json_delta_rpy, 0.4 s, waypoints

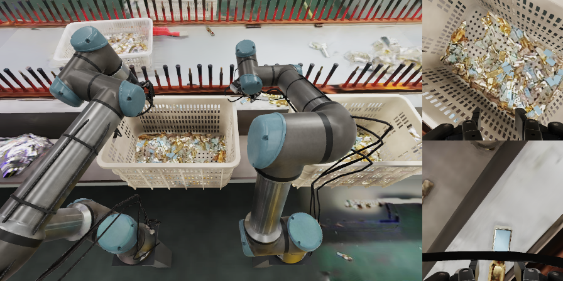R 624 -190 199, 16 -19 -97, 79 62 1, 45. L 403 238 371, 14 -21 -97, -53 81 -25, 45. Camera -152 -1 977, 56 0 -83, -1 -100 0

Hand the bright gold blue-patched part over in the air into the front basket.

{"right": {"position": {"x": 0.9, "y": 2.1, "z": -6.6}, "rotation": {"roll": -0.2, "pitch": -0.2, "yaw": -0.5}, "grip": 0.05}, "left": {"position": {"x": -0.7, "y": 0.6, "z": 0.4}, "rotation": {"roll": 0.4, "pitch": 0.5, "yaw": 0.0}, "grip": 0.51}}
